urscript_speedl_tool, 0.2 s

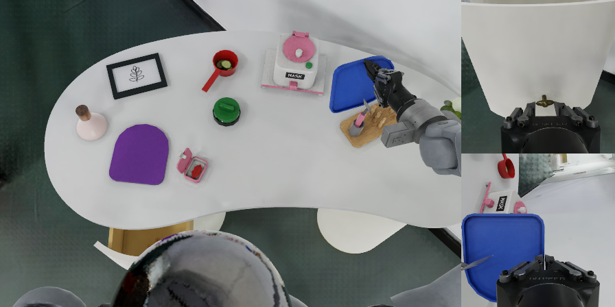R 314 915 612, -33 33 88, -6 -94 33, 4. L -218 1323 184, 5 54 84, 100 0 -6, 34. Camera 1143, 0 92 39, 100 0 0

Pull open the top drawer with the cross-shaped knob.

speedl(in_tool([-0.129, 0.013, -0.055, -0.39, 0.18, -0.12]), a=5) # right
rq_move(255) # right
speedl(in_tool([-0.043, 0.006, -0.068, 0.00, 0.00, 0.00]), a=5) # left
rq_move(255) # left
